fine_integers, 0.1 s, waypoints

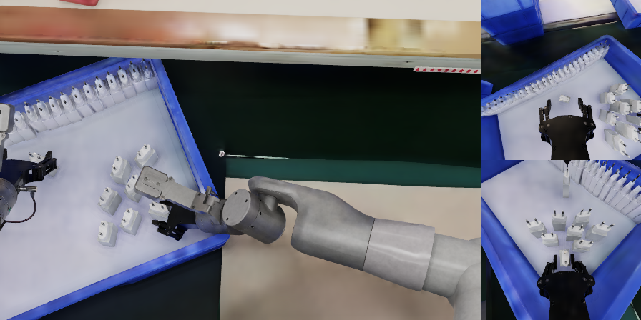R 365 166 41, 18 65 -74, 96 -27 0, 34. L 435 401 129, 67 6 -74, -1 -100 -9, 70. Camera 120 17 1102, 32 1 -95, 3 -100 0
36537,16561,4054,-20572,-15633,-7893,3406,43510,40086,12942,-28553,711,-10997,7001

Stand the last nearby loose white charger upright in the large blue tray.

36549,16392,4982,-20600,-15606,-7896,3416,43501,40110,12917,-28561,712,-10938,7058
